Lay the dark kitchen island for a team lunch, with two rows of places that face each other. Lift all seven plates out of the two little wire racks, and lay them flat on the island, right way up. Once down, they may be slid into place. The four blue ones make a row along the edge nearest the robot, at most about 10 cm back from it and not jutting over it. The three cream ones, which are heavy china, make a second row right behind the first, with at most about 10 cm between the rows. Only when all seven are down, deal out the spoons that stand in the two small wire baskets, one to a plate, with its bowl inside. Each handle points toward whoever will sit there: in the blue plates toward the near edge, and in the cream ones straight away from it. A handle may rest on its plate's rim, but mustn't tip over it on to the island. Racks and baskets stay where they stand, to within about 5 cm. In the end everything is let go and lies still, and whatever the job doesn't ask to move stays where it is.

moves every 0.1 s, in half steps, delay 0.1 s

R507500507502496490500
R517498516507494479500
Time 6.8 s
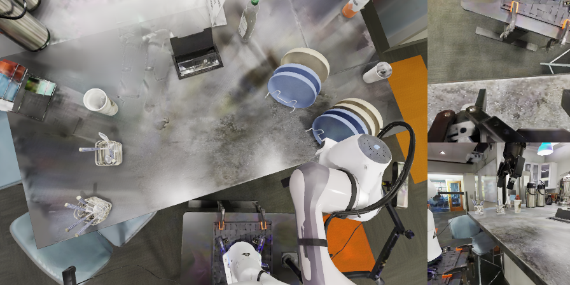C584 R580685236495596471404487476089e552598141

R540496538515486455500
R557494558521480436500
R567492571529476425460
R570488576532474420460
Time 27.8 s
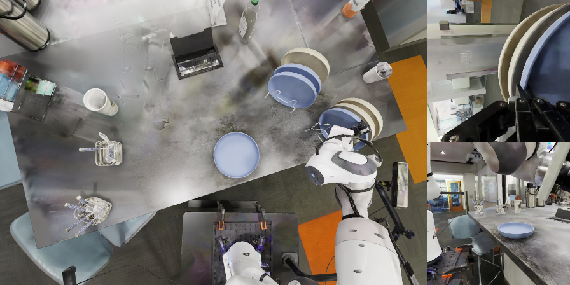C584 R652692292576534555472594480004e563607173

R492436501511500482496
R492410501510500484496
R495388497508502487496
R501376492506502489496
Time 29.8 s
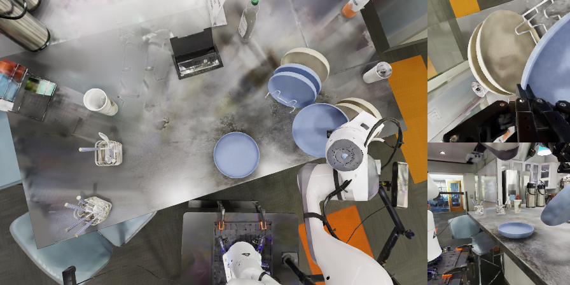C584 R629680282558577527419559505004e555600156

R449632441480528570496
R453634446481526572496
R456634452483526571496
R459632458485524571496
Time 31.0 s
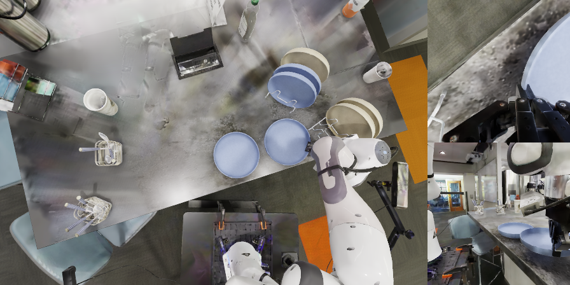C584 R617735268485599507408483535004e566611179

R483538505501496508496
R486528502501496508496
R486522502502498510496
R486512502503498510496
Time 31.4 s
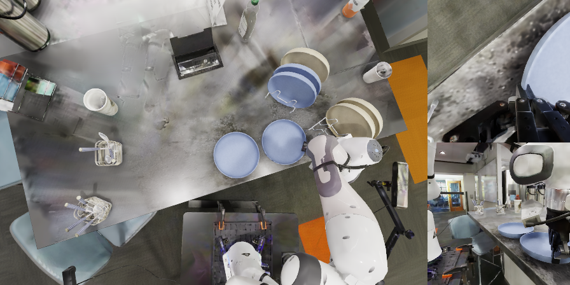C584 R617741269485599506408483535004e567613183

R486504502503498510496
R486500502503498508496
R486498502501498508496
R486498500501498508496
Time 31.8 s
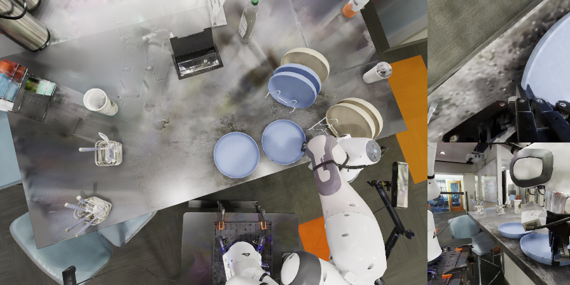C584 R617742269484599507408483535004e567613183

R486498500501498508496
R488500500501498508496
R490500498501498506496
R491498495
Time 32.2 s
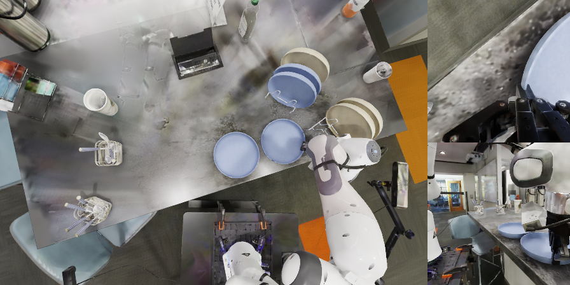C584 R616742270483598508408481534004e567614183

R493498495
R495498495
R497498496
hold
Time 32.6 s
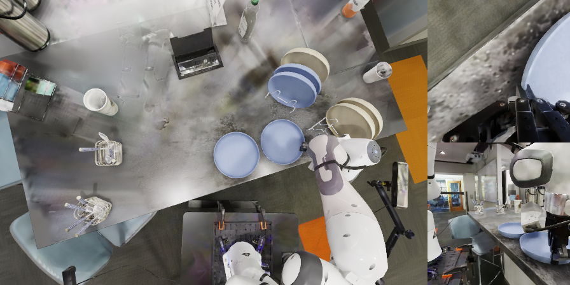C584 R615742269481598508408480534004e567614183

hold
hold
hold
R500496500500500500524
R500496500500500500524
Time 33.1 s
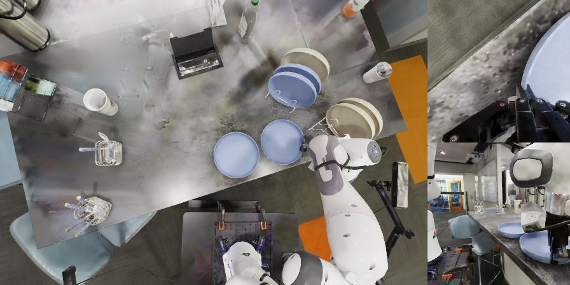C584 R615742269481598508408480533004e567614183

R502490500500500500522
R502484498500500500512
R507460493
R511436490
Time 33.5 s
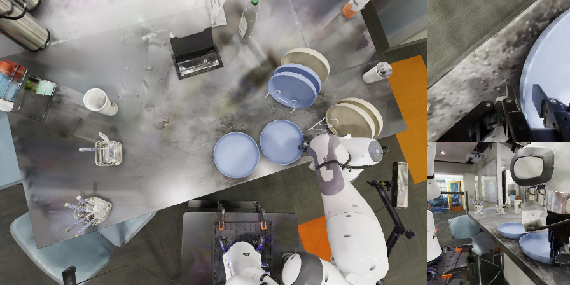C584 R615741270481598508408479533028e567613183

R519408489500492484500
R526388486499484466500
R526384486498476448500
R518388487501474437500
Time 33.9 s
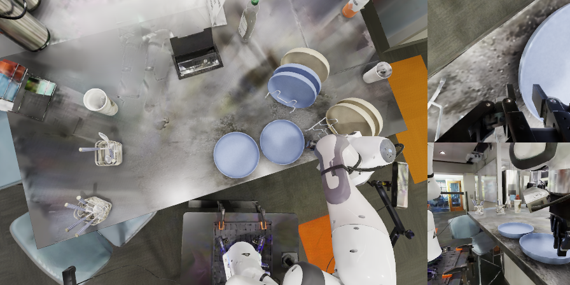C584 R619728270488599508405486528028e565610177

R511400492504470433500
R509410495508468430500
R510418498510468432500
R510420500512466433500
